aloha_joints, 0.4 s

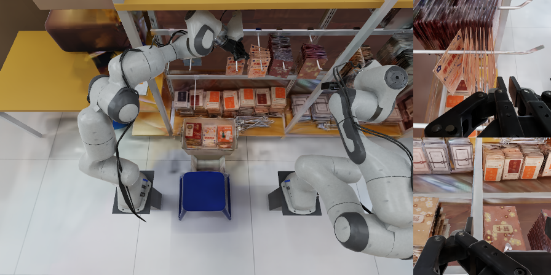R joints -5 -63 -7 -159 -2 127 -10, 352 -512 869, 51 1 -86, 1 100 1, 87. L joints -16 24 -32 -86 -28 137 -118, 528 -142 871, 1 -72 -70, -100 -1 -1, 11. Camera -244 23 1705, 39 2 -92, 1 -100 -2
[-0.272, 0.425, -0.553, -1.495, -0.480, 2.387, -2.064, 0.13, -0.092, -1.108, -0.119, -2.782, -0.035, 2.215, -0.166, 0.99]

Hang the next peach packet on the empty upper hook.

[-0.327, 0.522, -0.537, -1.395, -0.441, 2.382, -2.086, 0.14, -0.092, -1.108, -0.119, -2.782, -0.035, 2.215, -0.166, 1.00]
